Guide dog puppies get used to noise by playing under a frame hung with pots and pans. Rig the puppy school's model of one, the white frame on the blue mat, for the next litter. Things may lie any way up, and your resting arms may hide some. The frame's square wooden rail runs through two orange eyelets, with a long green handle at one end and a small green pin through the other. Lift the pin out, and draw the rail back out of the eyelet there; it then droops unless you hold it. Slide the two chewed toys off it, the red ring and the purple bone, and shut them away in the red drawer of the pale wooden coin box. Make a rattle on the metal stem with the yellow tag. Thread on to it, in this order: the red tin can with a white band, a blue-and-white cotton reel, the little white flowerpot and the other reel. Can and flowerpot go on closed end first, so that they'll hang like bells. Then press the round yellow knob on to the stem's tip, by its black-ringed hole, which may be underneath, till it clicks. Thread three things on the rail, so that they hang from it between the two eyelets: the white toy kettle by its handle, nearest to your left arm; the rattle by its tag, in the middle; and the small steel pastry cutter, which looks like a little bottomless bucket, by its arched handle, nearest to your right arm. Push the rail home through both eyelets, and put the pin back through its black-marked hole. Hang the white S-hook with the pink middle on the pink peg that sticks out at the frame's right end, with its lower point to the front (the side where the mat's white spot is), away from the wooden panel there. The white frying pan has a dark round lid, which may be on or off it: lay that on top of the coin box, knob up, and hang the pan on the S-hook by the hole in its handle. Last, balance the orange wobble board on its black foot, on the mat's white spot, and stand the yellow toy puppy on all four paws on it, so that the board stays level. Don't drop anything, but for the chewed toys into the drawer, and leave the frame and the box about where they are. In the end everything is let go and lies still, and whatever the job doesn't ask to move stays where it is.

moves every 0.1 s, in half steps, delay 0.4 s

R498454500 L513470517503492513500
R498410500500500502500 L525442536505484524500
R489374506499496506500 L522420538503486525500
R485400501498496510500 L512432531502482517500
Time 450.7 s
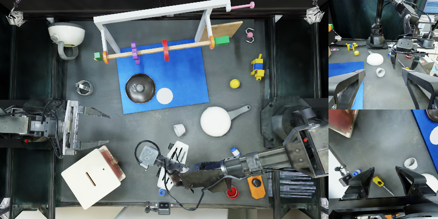C587 R500700218472596507542505591063 L460662243599516495504506600063

R484400509500494510500 L501426535504478521500
R474404523501488513500 L498428547506476520500
R464398535502482519500 L495434552504476517500
R463408539502480521500 L495448552499478514500
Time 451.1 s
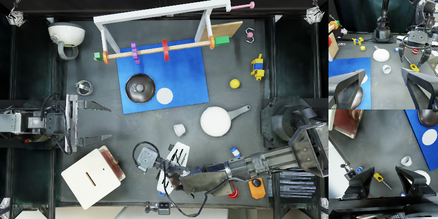C587 R500688218473596507540505591063 L462655249595532502496505600063

R462410541502480521500 L490456557495476513500
R463408539503478523500 L482460562492474510500
R463410537503480523500 L481462559492474508500
R465408537503480523500 L474462562492474508500
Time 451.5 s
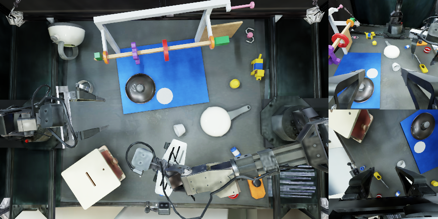C587 R496676222467594506530505595063 L461647257589544516481502598063

R465404539503480523500 L466462562492474507500
R467408538503482523500 L465464558492474507500
R469410540505482526500 L459462557493474505500
R469406540505480526500 L453462555494474507500
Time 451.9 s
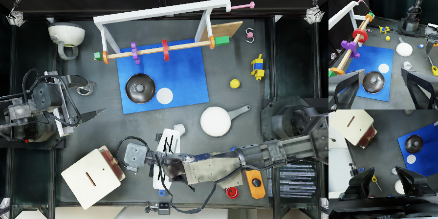C587 R490666228457590503516504599063 L457643268581552527466503594063

R472410535505482524500 L452464553495474505500
R481432522502490519500 L448462550495474505500
R492454508499496512500 L444462549495472505500
R496464501498498510500 L445464547495474505500
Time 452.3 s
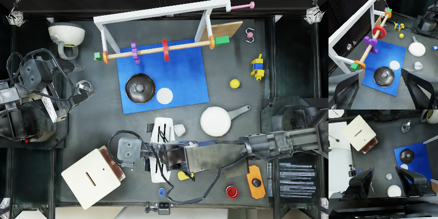C587 R484655235448585500502501600063 L449639278572558538451505587063

R498468500498498508500 L442466543497474505500
R498470500498500508500 L436466541497472505500
R497470503500500508500 L437468537497474503500
R498468502500500508500 L433466535497474503500
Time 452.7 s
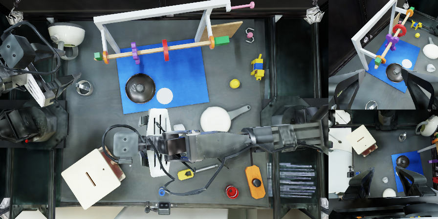C587 R482650238444583499499501600063 L439636287562563546437505577063

R500470502498500508500 L432466532499472504500
R498468500498500508500 L435468527499474504500
R500470502498500508500 L458474515502484500500
R498472502499500506500 L463476512502486500500
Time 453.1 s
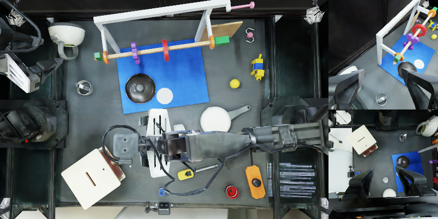C587 R482650238444583499498500600063 L427633294550568554425503566063

R500472502499500506500 L466474507502488500500
R500472502499500506500 L466474507504486499500
R500474502499500506500 L470478506504488499500
R500472502501500506500 L477480503504492499500
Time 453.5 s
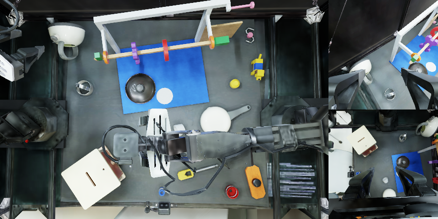C587 R482650238444583498498501600063 L418630298541570559417502556063

R500472502501500506500 L478480506502492498500
R500474502499500506500 L483480504502492498500
R498474500498500508500 L485478505504494499500
R498472500498500508500 L485482503504494499500
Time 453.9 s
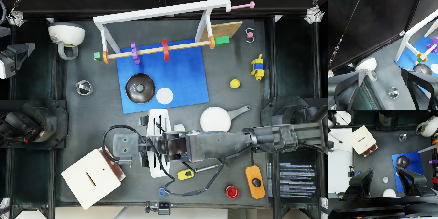C587 R482649238444583498498501600063 L412629299536570562413500550063

R500474502499500506500 L485482503502494498500
R500474500499500506500 L491482502
R500476502 L496484501
R500476502 L502486500
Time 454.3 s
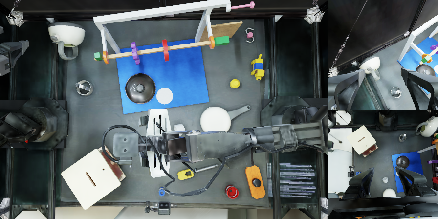C587 R482649238443582499498500600063 L409628300533570563412500547063

R500476502 L502486500
R500476502499500506500 L502486500
R500474502499500506500 L502488500
R500476502499500506500 L502486500
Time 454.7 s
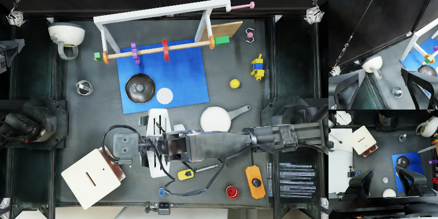C587 R482649238444583498498501600063 L408627300532571563411499545063

R500476502499500506500 L502486500
R500474502501500506500 L502486500
R500476502499500506500 L502488500
R500476502 L502486500
R500476502499500506500 L502486500
R500476502499500506500 L502486500
R500474502499500506500 L502488500
R499476504499500506500 L502488502
R500474502501500506500 L502488500
R500474502501500506500 L502486500
R500476502499500506500 L502486502
R500476500499500506500 L502488500
R500476502499500506500 L502486500
R500474502501500506500 L502486500
R500474502501500506500 L502488502
R500476502499500506500 L502486500
R500476500499500506500 L502486500
R500476500499500506500 L502486500
R528474492500496502500 L502488500
R559476484501494496500 L502488500
R578476478502492492500 L502490500
R556482477501492494500 L502490500
R556482477501490496500 L502492502
R568482478501490494500 L502492500
R577478476501490494500 L502492500
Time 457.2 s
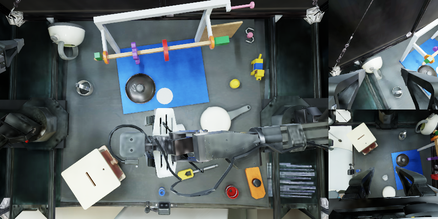C587 R489648238447584498497500600063 L408627300532570564411499545063

R581478475501488494500 L502492500
R583482475501488494500 L502492500
R578486478501488494500 L502492500
R580488479501488494500 L502492500
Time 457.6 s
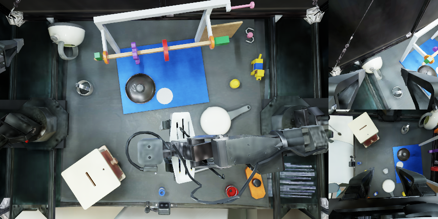C587 R500646235451587497493499600063 L408627300532570564411499545063

R583488477499488494500 L502494500
R580490479499488494500 L502492500
R580492481501486494500 L502492500
R580494481501486494500 L502492500
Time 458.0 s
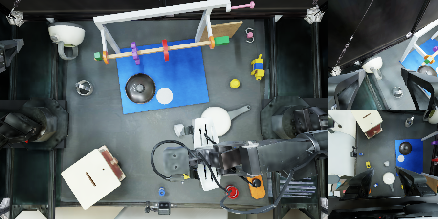C587 R514645232455589495487499599063 L408627300532570564411499545063

R576494482499486494500 L502492500
R550496484499490496500 L502492500
R541498489501492496500 L502492500
R537500490500492498500 L502492502
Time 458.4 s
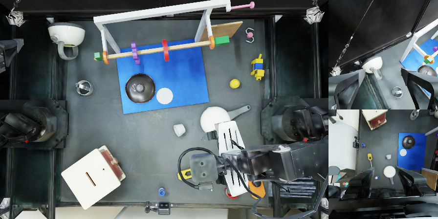C587 R528643230459591493481499598063 L408627300532570564411499545063

R537500488498492498500 L502494500
R531500490498492498500 L502492500
R524502491500494498500 L502494500
R521500490500494498500 L502492500
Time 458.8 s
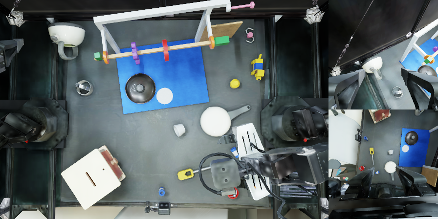C587 R537642228461591491477499597063 L408627300532570564411499545063

R518500492500494498500 L502492502
R516502491 L502492500
R516502491 L502494500
R516502491498494498500 L500492500
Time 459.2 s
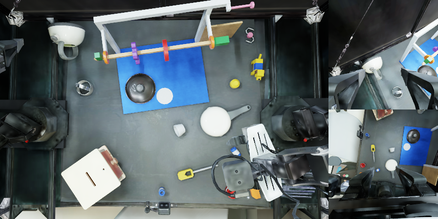C587 R542642227461592490474500597063 L408627300532570564411499545063

R510502494 L502492500
R503502497 L502494500
R498506498 L502492500
R498502498 L502492502
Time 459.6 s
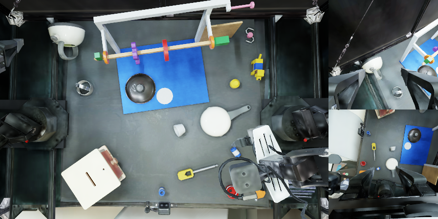C587 R545641227461592489473500596063 L408627300532570564411499545063

R499504496 L502492500
R498504498 L502494500
R498502498 L500492500
R498502498 L502492500
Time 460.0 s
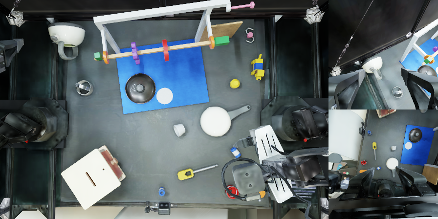C587 R546641227462592488472501596063 L408627300532570564411500545063

R498502498 L502492500
R498502498 L502492500
R497504497 L502492500
R498502498 L502492500
R497504497 L502492500
R497504495 L502492500
R498502498 L502492500
R498502498 L500492500
R497504497 L502492500
R497504495 L502492502
R498502498 L502492500
R497504497 L500494502
R497504497 L502492500
R498502498 L502492500
R497504495 L502492500
R497504497 L502492502
R497504495 L502494500
R497504497 L523514499494506501500
R499502496 L546536496487510503500
R497504497 L561552493481516504500
R498502498 L550548495485514505500
R497502497 L547548490485510505500
R498504498 L555550483485512505500
R497504497 L566556480484516507500
R497504497 L546540486489510506500
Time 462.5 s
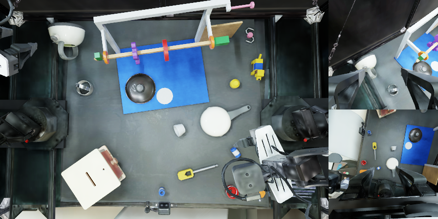C587 R546641227462592488472501596063 L416633299535576556414502552063

R499502496 L545540483490510508500
R497504495 L548546478490510510500
R497504497 L560554470488514510500
R497502497 L540536478492510507500
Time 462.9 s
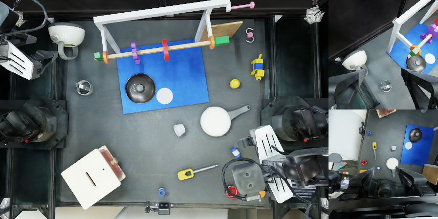C587 R546641227462592488472501596063 L425641296536581546418504557063

R497504497 L538536478494508507494
R497504495 L545542473496508509494
R497504495 L555550463494512511500
R499502496 L539536474496510507500
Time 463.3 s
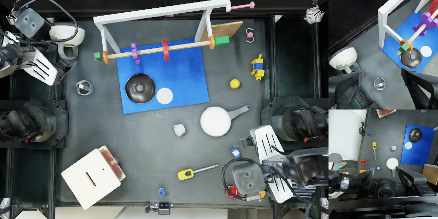C587 R546641227462592488472501596063 L434648292535586538422504563063

R498502498 L535534473498508508500
R497504497 L540542468500506510500
R497504497 L550550458499510512500
R497504497 L535532469500510508500
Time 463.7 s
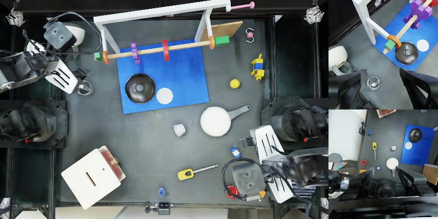C587 R546641227462592488472501596063 L442655287532589533426502567058

R497504497 L533532470503508507500
R497504495 L538538467505506507500
R498502498 L547546453505510507500
R498502498 L532530466505508505500
